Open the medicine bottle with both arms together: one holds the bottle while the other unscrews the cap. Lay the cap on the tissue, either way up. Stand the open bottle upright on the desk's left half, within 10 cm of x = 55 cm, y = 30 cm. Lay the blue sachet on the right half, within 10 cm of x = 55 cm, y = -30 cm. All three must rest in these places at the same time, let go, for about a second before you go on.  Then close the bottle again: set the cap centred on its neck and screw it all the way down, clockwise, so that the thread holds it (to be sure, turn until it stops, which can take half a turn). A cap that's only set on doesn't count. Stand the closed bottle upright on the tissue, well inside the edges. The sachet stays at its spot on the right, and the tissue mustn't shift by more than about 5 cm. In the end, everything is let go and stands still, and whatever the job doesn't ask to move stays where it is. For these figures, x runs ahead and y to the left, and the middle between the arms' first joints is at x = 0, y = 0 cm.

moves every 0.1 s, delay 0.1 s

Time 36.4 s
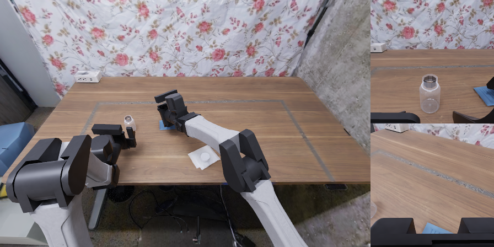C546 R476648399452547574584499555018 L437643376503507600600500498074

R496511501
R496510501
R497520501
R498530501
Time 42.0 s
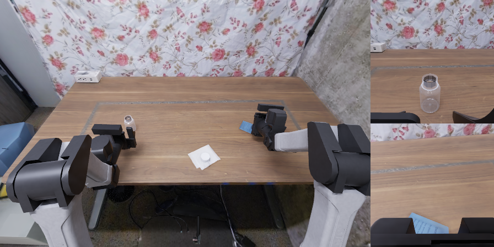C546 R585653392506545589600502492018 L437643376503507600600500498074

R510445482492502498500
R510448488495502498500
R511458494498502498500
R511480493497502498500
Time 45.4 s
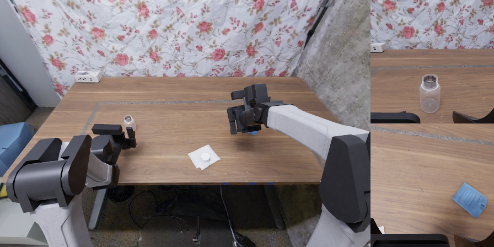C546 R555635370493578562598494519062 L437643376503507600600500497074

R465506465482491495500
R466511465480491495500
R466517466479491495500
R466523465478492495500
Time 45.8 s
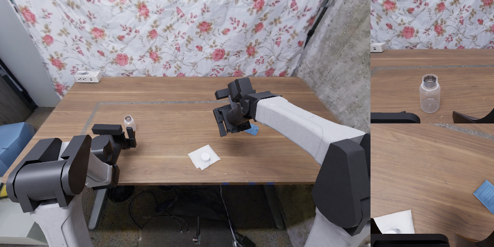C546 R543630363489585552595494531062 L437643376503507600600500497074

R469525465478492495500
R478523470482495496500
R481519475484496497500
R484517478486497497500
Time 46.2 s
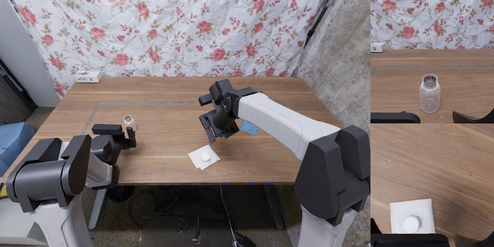C546 R533633355488592538591494541062 L437643376503507600600500497074

R482516481487498498500
R482516482488498498500
R485516483488498499500
R488516485489499499500
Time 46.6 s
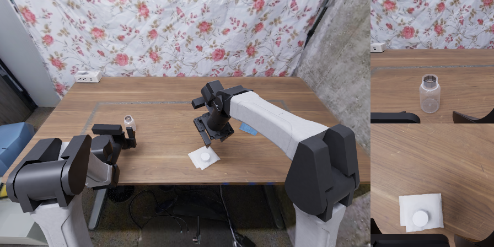C546 R529633352490594531589495545062 L437643376503507600600500497074

R489515487490499499500
R488515487491499500500
R486515487491499500500
R487515488491499500500
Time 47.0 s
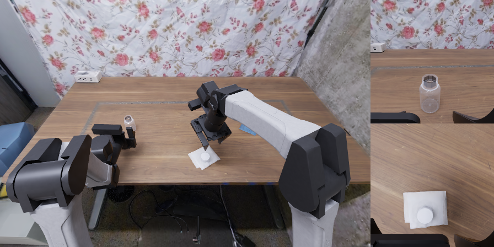C546 R527634350491596528589495546062 L437643376503507600600500497074

R489514490492499500500
R492514492493500501500
R493514492493500501500
R494514493494501501500
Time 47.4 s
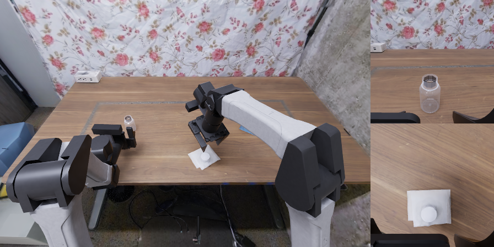C546 R525634349491596525588496548062 L437643376503507600600500497074

R494514494494501501500
R494512495495500501500
R495508496496500501500
R497502498
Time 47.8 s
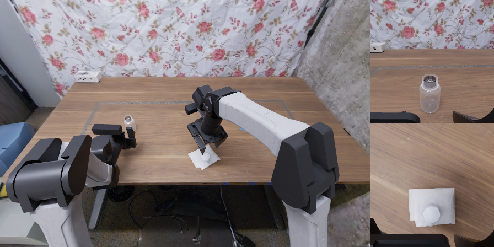C546 R524637347491597521588498547062 L437643376503507600600500497074

R498498500
R500497501
R500498501
hold
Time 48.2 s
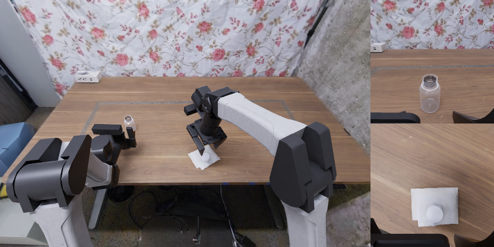C546 R524638347490598519588500547062 L437643376503507600600500497074

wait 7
R500512502 L501508510
R498524504 L502516520
R498534505 L502520527
R497541505 L502519527501499500500
R497544506 L503512526
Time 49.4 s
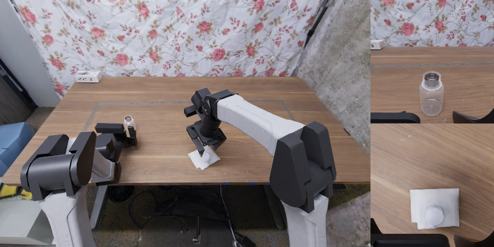C546 R524641347490598519588500547062 L436649382503508600600499497074

R496544508 L504508525
R497533507 L503506525
R497523506 L503509524
R498515505 L502509515
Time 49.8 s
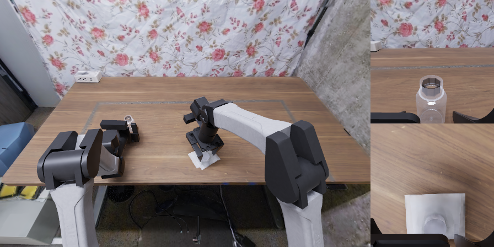C546 R523650348491598518588500547062 L436651391503504600600500497074

R499513503 L503511506497498499500
R500513502 L503511499496498499500
R500513501 L503510499496499499500
R500511500 L503511499496499499500
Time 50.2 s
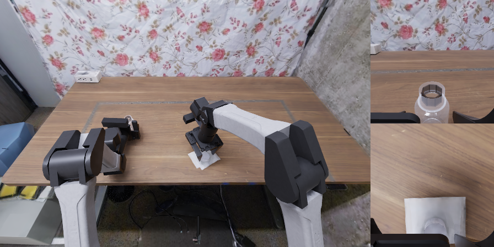C546 R523651349490597520588500547062 L436651393502503600600500497074

R500509500 L503511499496499499500
R500505500 L502509499496499499500
R500502500 L502507499
L500503500
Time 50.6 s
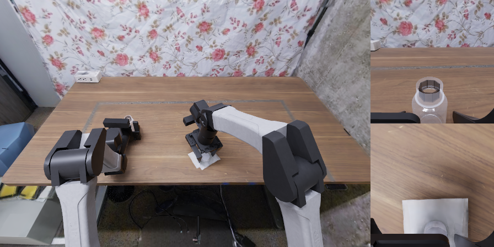C546 R523653349490598520588500547062 L437653393502506600600500498074

hold
R501500499500500500460 L500498501501500500460
R501500499500500500460 L500498501501500500460
R501500499500500500460 L500498500501500500460
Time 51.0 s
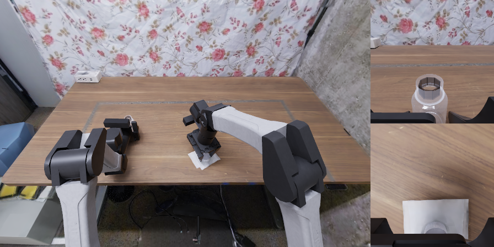C546 R522653349490597520588500547040 L437654393501507600600500499052

R501499500500500500469 L500498500501500500460
R501499500500500500469 L500498500501500500460
R501499500500500500469 L500498500501500500460
R501492500 L500489500
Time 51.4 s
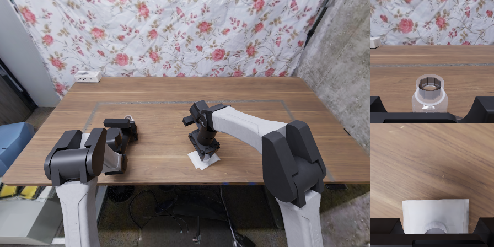C546 R522653349490597520588500547033 L437654393501507600600499499042

R501485500 L500480500
R501474500 L500468500
R501463500 L500454500
R501454499501499501490 L511454490501501504490
R503450497501499502490 L521458479502501508490
R505449493501498503490 L531473468501502512490
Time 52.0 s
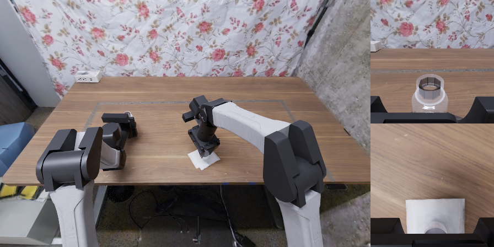C546 R522648350489597520588500547033 L438646393501507600600500499042

R506454493501498502490 L524489473499501511490
R504453495503495507490 L520490473500500512490
R504455497504492511490 L518482472502499514490
R505455498505490515490 L521475467503499515490
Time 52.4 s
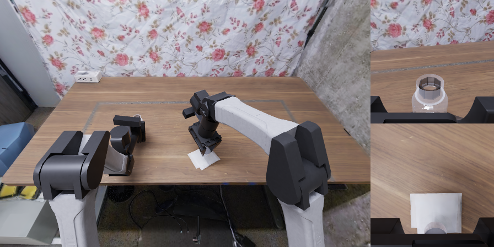C546 R522642348487597519587502549033 L449647385504512599600508494042

R507462498504492512490 L517471477506500513490
R506468498504492513490 L518470478506500513490
R503472499505490514490 L517474474506499513490
R502472499505489516490 L520476467505499515490
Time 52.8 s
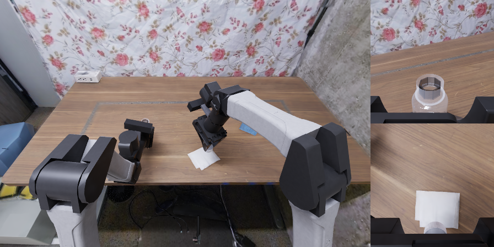C546 R524635348476595520584510554033 L457644377505514599598519492042

R501472503506491513490 L516475475505499512490
R500468506508491514490 L516473477506499512490
R499467506509490515490 L516474475506498513490
R501466504509489517490 L520477469505498514490
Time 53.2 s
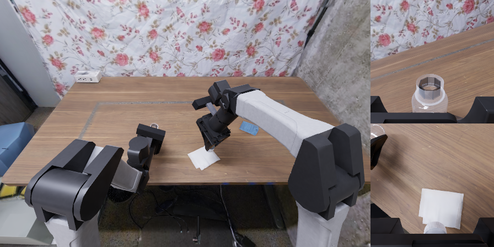C546 R524633347465592517578519559033 L466642369506514599595530490042

R502469504508491514490 L516479475504499511490
R502469504509491515490 L516480478504499512490
R500469503509490516490 L517482479504498513490
R500467502509489517490 L523486475502498515490
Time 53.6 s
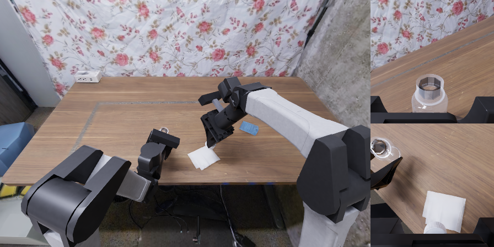C546 R525629348453586517571526565032 L475639363506513599591540489042

R501469503509491514490 L518489478501499512490
R500468503509491514490 L517491481501498513490
R500467502509490515490 L517492484501497514490
R501465502510489517490 L525493485501497516490
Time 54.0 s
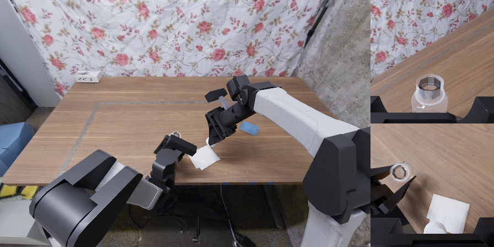C546 R526626349441580515563533570032 L485638357507513599586550487042

R502468502509492514490 L522492489500498513490
R501468501509491514490 L522494494500498513490
R499468500510491514490 L521500494499497514490
R499468500510490515490 L523504493498497515490
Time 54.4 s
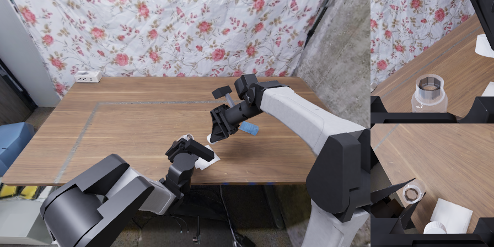C546 R526623349431571513554539575032 L496635354507511599581558488042

R500469500509492513490 L523505492498499514490
R495476500509492512490 L510503494498498511490
R490482500508493511490 L498501498499497508490
R488486500508494510490 L493500500499497506490
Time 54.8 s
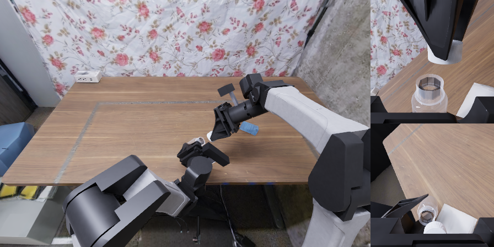C546 R525620350423563511545541579032 L505636351507513599575565486042

R489490500507495508490 L494500501499498505490
R490490501507497506490 L495500501500499504490
R491489503507498504490 L496499501500499504490
R490490502506498503490 L497499501
